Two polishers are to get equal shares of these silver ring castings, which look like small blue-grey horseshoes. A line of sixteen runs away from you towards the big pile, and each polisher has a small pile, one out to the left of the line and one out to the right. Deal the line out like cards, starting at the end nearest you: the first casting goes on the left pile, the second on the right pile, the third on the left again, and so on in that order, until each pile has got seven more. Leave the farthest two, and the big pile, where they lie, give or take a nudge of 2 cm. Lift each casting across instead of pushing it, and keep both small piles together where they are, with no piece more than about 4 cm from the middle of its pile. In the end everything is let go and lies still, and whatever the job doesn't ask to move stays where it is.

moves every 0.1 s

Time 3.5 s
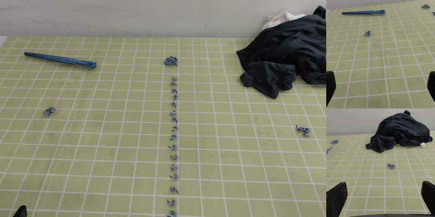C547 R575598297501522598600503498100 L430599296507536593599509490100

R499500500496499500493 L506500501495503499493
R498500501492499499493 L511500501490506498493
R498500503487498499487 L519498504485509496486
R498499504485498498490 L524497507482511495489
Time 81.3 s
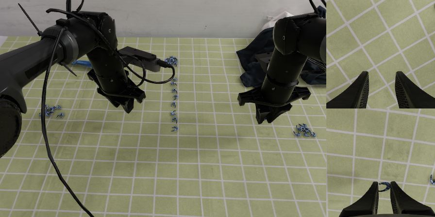C547 R556619354502600506599497510015 L475618364511599510582496444028

R542503506498498501490 L541509493500504502500
R542504505498498501490 L540511492500505502500
R542505505498498501490 L539512491500505502500
R540507505497498501490 L537513491499505502500
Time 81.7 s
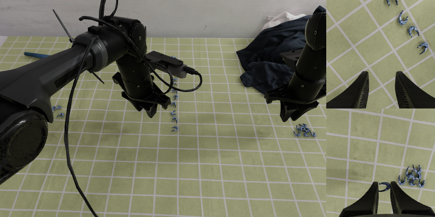C547 R570619355503600504599497512015 L489619361512599511579497439028

R535508505497498502490 L533513492499504502500
R528508505498498502490 L526513493499503502500
R523508504 L520513494500502502500
R518508504 L516512495500502502500
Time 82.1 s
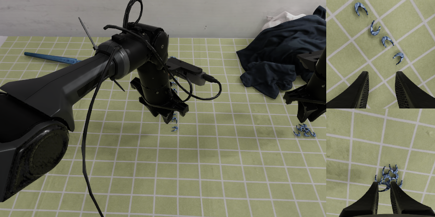C547 R580621355502600502599498513015 L497622358512599510577497436028

R515507504 L514511497
R512507505499500501490 L513510498500502501500
R510506505 L510510498
R509506505 L509510498
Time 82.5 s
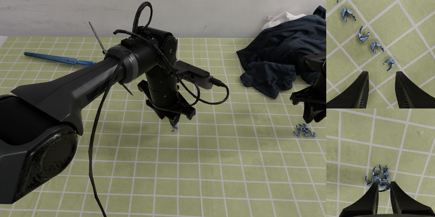C547 R584622355502600501599498513015 L501623358512599510576497435028

R509507504 L508511498
R509507503 L508511498500501502500
R508507503 L507510497
R505505504 L505509498
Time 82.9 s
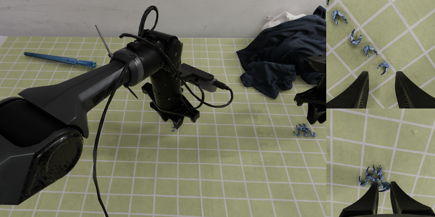C547 R586623355502600500599498513015 L503624357512599509576497435028

R503505504 L503508499
R501504504 L502507500
R501504504 L502506500
R501504504 L502506500
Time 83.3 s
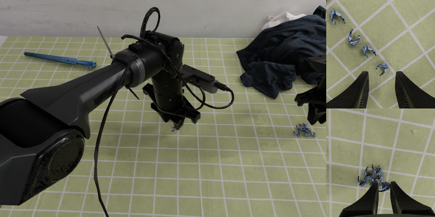C547 R586623355502600500599498514015 L503625357511599509576497435028

R501504504 L501505500
R501503503 L501503500
R501502502
hold
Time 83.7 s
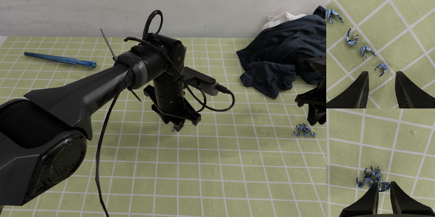C547 R587624356501600500599499513015 L503626357510599509575498434028

hold
hold
hold
hold
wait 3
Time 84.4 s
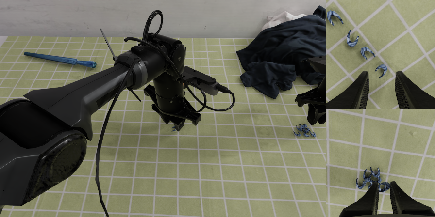C547 R587624356501600500599499513015 L503626357511599510575498434028

R500502500 L501506501
R500505501 L501512502
R500507501 L502515503499501501500
R500508500 L502515502
R500508499 L501512501
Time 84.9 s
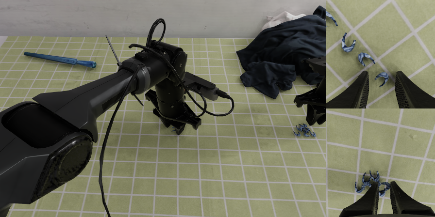C547 R587625357501600501599499513015 L504631357510599508575498434028

R500507499 L501507501
R499507497 L501504502
R499507496 L500504501
R499505496 L500503500
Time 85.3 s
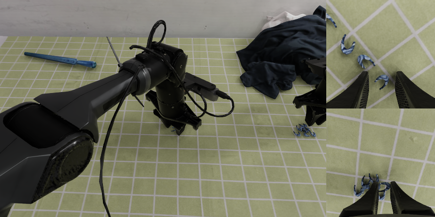C547 R587627357501600502599499513015 L504631358510599509575498434028

R499504496 L500503500
R499504496498499500514 L500504500499501500472
R500503496498499500512 L500504500499501500472
R499503496498499500509 L499503500499500501487
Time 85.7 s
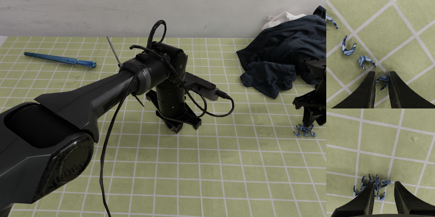C547 R587627357501600501599499514026 L504631358510599510575499434014

R499502496 L499503499499500500487
R499502497 L499503498499500500487
R499501497 L499503498
R499489498500500501500 L498486498501500499490
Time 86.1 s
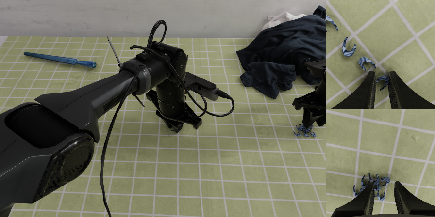C547 R587627357501600501599499514026 L504631358510599510575499434014

R500478499502500501500 L498469498503500497490
R500480500 L499471498502500498490
R501483502 L500475501502500498490
R501488503 L500483500
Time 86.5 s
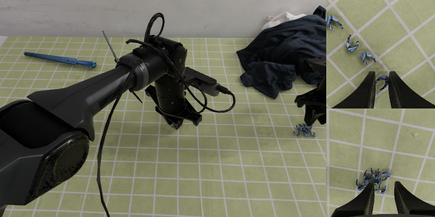C547 R587625356500600501599500514026 L504627358511599510575499434014

R501491503 L500487501
R501491503 L500487501
R501492502 L500487501
R500495501 L501488501
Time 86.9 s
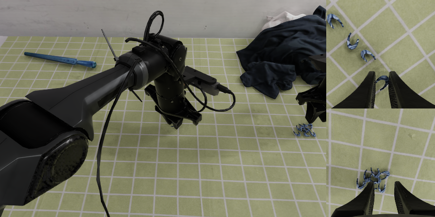C547 R587623357500600502599499514026 L504626358511599511575499434014

R500498501 L501491501
L501495501
hold
hold
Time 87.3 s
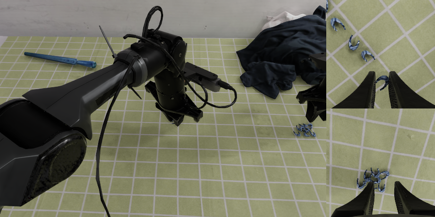C547 R587622357500600503599499514026 L504624358512599511575498434014

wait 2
R490499500500499500500 L490499501
R480497501501498500500 L481497502500498500490
R468495501501496500500 L469496504499496500490
R458494502502495500500 L462496506500495501490
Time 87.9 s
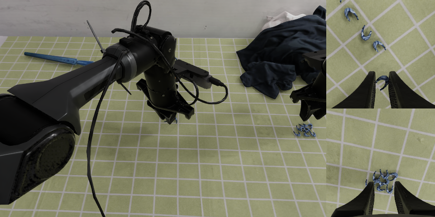C547 R581621357500600504598499517026 L498622358511599511576498435014

R454494502503495500500 L459497506500495501490
R454495501503495501500 L459498506499495501490
R455496501503496501500 L459499506499495501490
R455498501503496501500 L459500505499495501490
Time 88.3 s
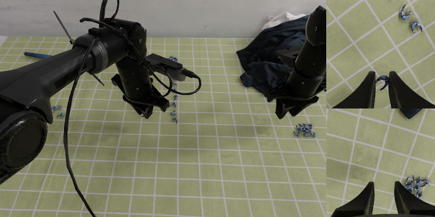C547 R567619358499600505597499524026 L484620361510599510580498440014

R455499503503496501500 L459501504499495501490
R455499505504495501500 L459501505499495500490
R455498506505495501500 L459502505499495500490
R454501505504495501500 L459502505499495500490
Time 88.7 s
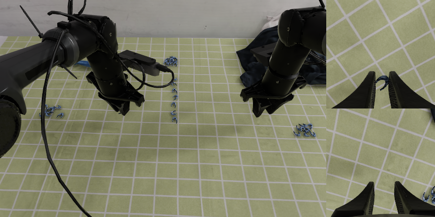C547 R553618359498600508596500529026 L471619363509599509583498445014

R454503505504496501500 L459503505499495501490
R455505505504496500500 L460503505499495501490
R455505505504495500500 L459504504499495501490
R456505506504495500500 L459504503499495501490
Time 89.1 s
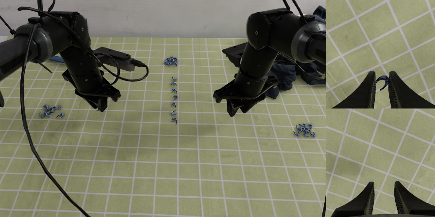C547 R538618360496599511594500535026 L457619365507599509587498450014

R456506506504495500500 L459505502498495501490
R457507505504495500500 L459506502498495501490
R457508504503495500500 L459507502498496501490
R457509504503495500500 L459508501497496501490
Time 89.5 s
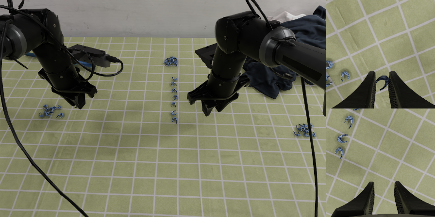C547 R524619362494599515591500541026 L444619368506599510589499455014

R459510503503495500500 L461510501497496500490
R465510501502496500500 L466511501497496500490
R472510501502497500500 L473511501497497500490
R477509501501498499500 L479510501497497500490
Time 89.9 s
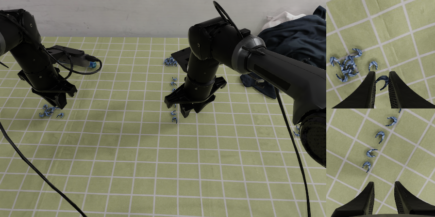C547 R512621362491598517589500545026 L433620369505599508591498459014

R482509501501498499500 L483510501498498500490
R485509500 L485510500498498500490
R488508500501498499500 L488509500
R490507500 L490509500
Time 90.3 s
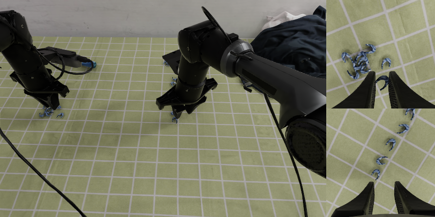C547 R508623363491598518588500547026 L428621369505600508592498461014

R490507500 L491509500498499500490
R490508500 L492509500
R491508500501499499500 L492509500
R493508499 L493509500498499500490
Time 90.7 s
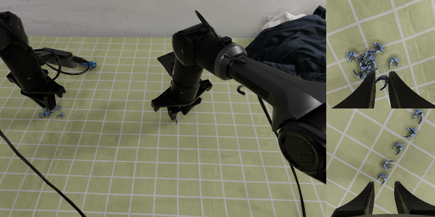C547 R505624363490598518588500548026 L426622370505600507592498461014

R495506500 L495508500
R496505501 L497507499
R497504501 L499506498
R498504501 L499506498
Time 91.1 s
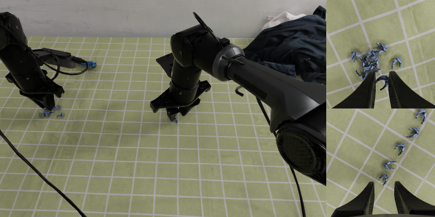C547 R505625363490598518588500548026 L425623370505600507592498462013

R498504501 L499506498
R498504501 L499506498
R498503501 L499505498
R498502501 L499504499
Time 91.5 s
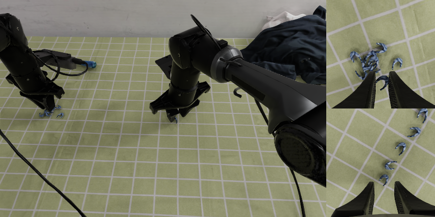C547 R504626363491598518588499548026 L425624370505600506592498462013

L499503499
hold
hold
hold
